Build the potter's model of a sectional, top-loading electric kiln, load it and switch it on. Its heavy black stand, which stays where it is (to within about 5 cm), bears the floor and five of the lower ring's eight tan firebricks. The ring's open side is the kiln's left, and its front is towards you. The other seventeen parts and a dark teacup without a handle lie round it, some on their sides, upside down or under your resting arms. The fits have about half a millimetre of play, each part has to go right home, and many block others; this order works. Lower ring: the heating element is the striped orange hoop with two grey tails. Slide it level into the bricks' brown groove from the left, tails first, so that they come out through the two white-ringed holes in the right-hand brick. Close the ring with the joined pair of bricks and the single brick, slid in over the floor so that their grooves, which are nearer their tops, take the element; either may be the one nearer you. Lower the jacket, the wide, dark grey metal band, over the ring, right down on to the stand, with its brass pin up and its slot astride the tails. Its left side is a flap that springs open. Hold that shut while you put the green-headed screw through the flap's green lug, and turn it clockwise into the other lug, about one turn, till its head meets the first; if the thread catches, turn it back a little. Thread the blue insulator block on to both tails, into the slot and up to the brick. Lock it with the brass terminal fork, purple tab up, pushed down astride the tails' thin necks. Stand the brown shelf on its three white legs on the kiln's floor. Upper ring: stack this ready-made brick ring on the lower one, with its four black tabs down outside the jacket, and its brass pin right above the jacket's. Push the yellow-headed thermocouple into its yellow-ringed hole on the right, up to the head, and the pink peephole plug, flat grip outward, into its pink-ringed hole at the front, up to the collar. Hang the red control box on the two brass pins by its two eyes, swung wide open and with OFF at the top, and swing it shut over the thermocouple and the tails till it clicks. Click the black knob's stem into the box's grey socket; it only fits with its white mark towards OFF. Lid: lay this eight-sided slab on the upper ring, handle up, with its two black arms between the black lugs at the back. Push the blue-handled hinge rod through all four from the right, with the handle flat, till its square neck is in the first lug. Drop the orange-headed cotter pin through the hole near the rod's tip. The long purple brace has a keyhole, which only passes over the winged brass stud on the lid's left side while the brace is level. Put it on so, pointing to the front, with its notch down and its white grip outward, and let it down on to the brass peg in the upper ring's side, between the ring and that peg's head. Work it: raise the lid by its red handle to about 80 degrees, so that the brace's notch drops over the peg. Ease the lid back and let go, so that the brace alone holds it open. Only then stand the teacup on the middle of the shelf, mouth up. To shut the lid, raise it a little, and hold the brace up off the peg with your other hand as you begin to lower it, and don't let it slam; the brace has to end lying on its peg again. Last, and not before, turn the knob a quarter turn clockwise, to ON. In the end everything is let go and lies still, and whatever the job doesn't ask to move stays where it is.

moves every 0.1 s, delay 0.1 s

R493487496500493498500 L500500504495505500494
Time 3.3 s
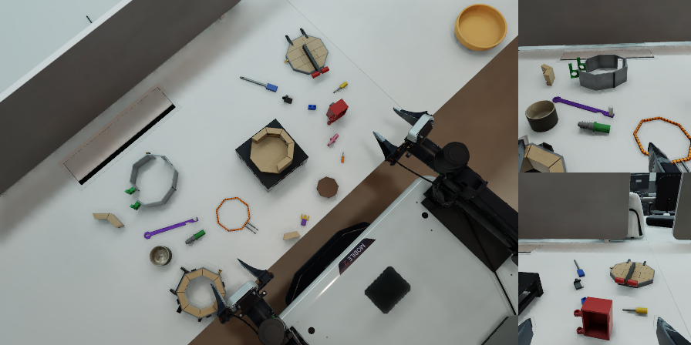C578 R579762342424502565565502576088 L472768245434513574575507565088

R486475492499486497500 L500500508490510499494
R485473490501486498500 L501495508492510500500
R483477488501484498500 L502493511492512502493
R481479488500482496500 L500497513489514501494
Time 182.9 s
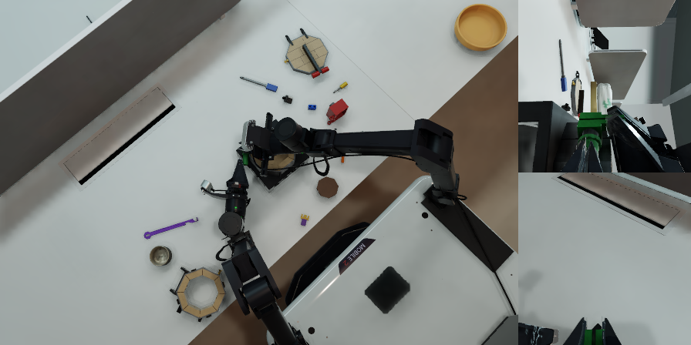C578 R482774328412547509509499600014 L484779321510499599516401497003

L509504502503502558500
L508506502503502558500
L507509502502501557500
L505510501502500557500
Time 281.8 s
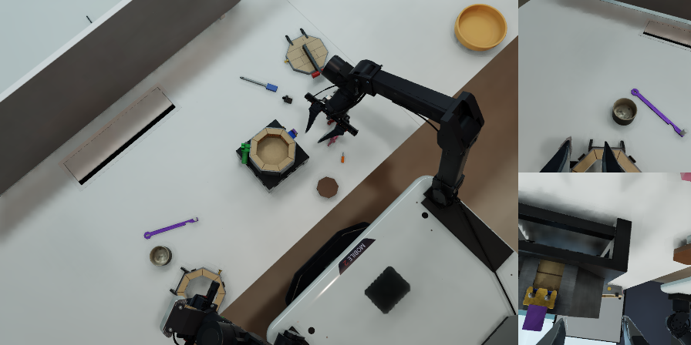C578 R532773333447569451579519441044 L447744227422552535542501591024

R514508486519487496500
R514508486519487496505
R513507486519487496500
R511507487519487497505
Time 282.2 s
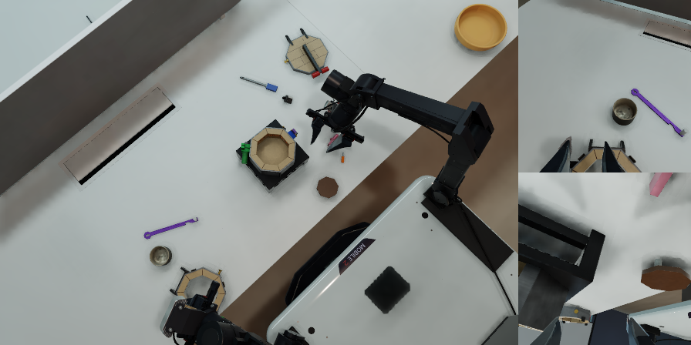C578 R537776326458581459588526460050 L447744227422552535542501591024

R511507487519487497500
R510507488519488497500
R509507488520488497500
R508507489520488497506
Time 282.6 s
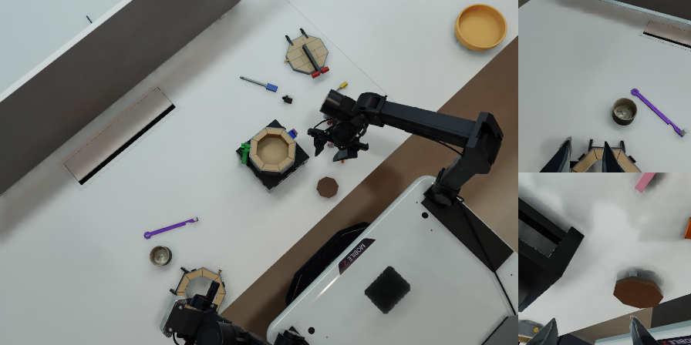C578 R541779319468590472594528482054 L447744227422552535542501591024

R508506489520488497506
R507506489520488497506
R507506489519488497500
R506505489519488497500
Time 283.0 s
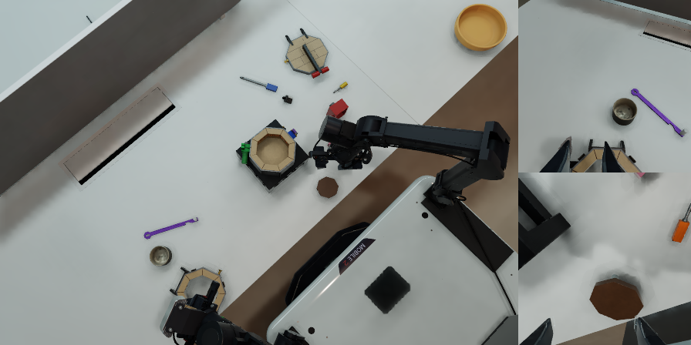C578 R544782312475596487597526504061 L447744227422552535542501591024

R505505490520488497500
R504505490520488498506
R504505490520488498506
R503503491519489498506
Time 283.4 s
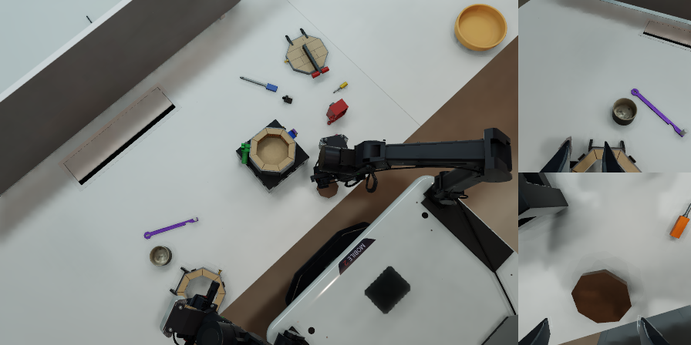C578 R546785305480598504595519526066 L447744227422552535542501591024

R501502493517491498500
R501502497515493499500
R501502501510497499500
R500501502508498499500
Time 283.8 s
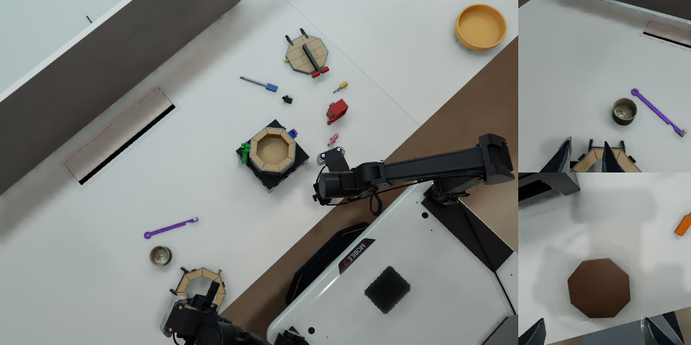C578 R547786301480596518591511540070 L447744227422552535542501591024

R500500500509497499500
R500500498510496499500
R500500499510496499500
R501500500510496499500
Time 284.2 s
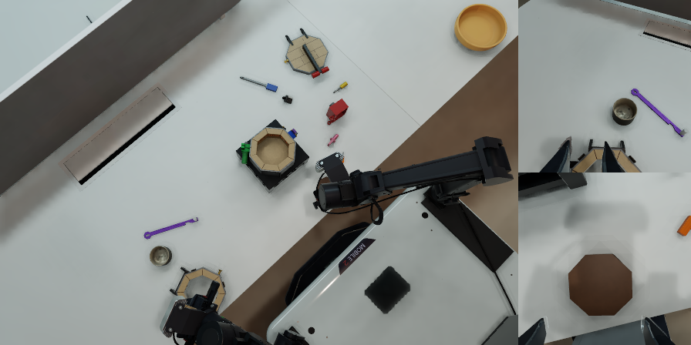C578 R547788299481595524589507546070 L447744227422552535542501591024

R500499502508498500500
R500498504506500500500
R500498506504501500500
R500498506504500500500
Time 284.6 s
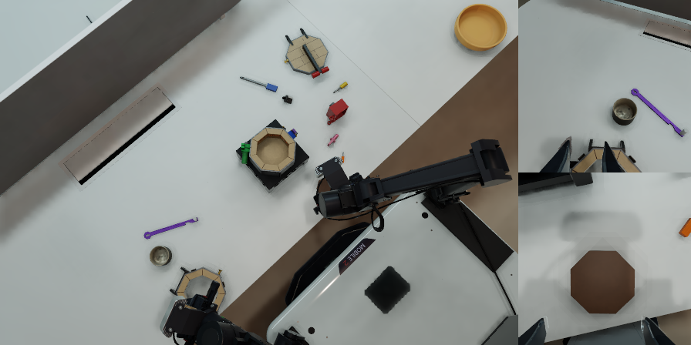C578 R547788297481594528587504549070 L447744227422552535542501591024

R500498505504500500500
R500498505504501500500
R500498505503501500500
R500498506503500501500
R500497505503500501500
R500497505503500501500
R499497505503501501500
R499497505503501501500
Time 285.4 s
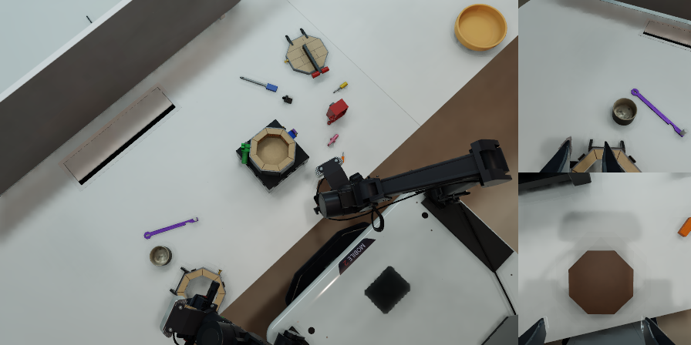C578 R547788298481594528587503549070 L447744227422552535542501591024

R499497505503501501500
R499497505503500500500
R499497505503500500500
R500497505503500500500
R500498505503501500500
R500498505503501500500
R500498505503500500500
R500498505503500500500
R500498505503501500500
R500498505503501501500
R500498505503500500500
R500497505503500500500
R500497505503500501500
R500497505503501500500
R498505509503501500500
R497511513504500500500
R496513513504500501500
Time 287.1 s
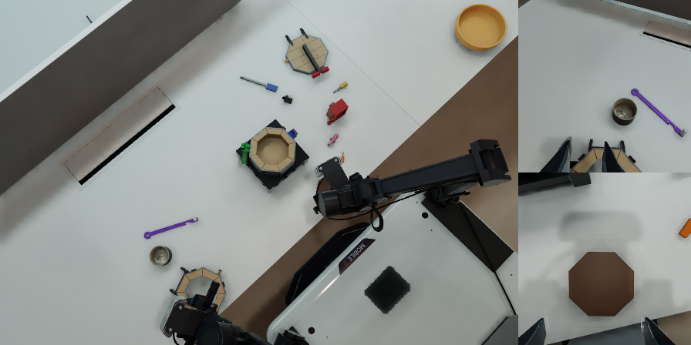C578 R547790298481594528588503548070 L447744227422552535542501591024

R496509511503500501500
R496507509503500501500
R497507508503500500500
R498507507503500500500
